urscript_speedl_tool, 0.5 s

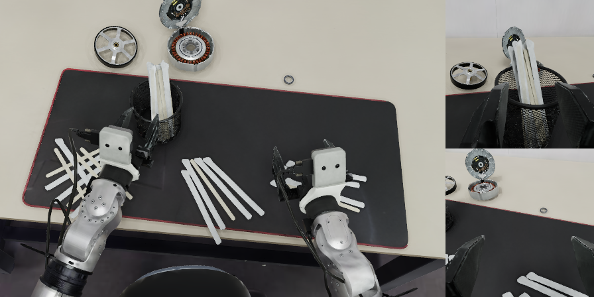R 172 732 338, -18 19 97, 98 0 18, 82. L -90 739 393, 30 4 95, 95 -5 -30, 41. Camera 861, 5 91 42, 100 -6 0

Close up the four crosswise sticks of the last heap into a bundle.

speedl(in_tool([0.000, 0.000, 0.000, 0.00, 0.00, 0.00]), a=5) # right
rq_move(0) # right
speedl(in_tool([-0.039, -0.046, -0.067, -0.86, -0.60, 1.07]), a=5) # left
rq_move(2) # left
